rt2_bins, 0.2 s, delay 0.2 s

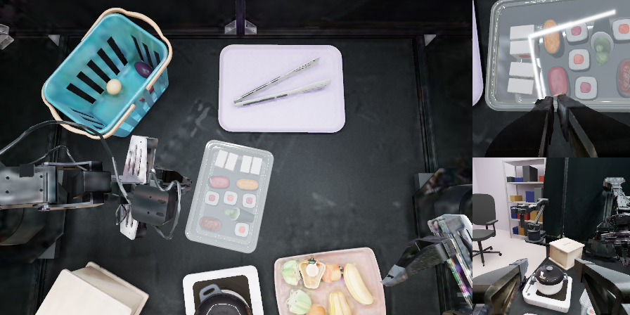R -108 -197 300, -37 93 0, 93 37 3, 55. L 47 95 171, 9 -69 -72, -96 14 -25, 0. Camera -4 -1 707, 18 1 -98, 1 -100 -1

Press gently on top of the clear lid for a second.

0 128 128 128 128 128 128 0 124 115 134 147 136 124 255
